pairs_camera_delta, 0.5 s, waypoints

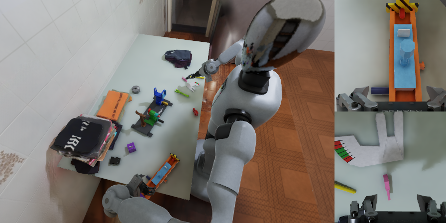R 190 -295 1373, -46 7 88, -82 35 -46, 61. L -98 392 876, 32 16 93, 77 53 -36, 89. Camera 1041, 0 -57 -82

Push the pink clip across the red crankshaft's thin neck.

R: position x=+5 y=-1 z=+5 rotation rx=+4.2 ry=+0.3 rz=-2.2 grip=+1 | L: position x=+4 y=+18 z=+7 rotation rx=+0.0 ry=+0.7 rz=+0.3 grip=+1
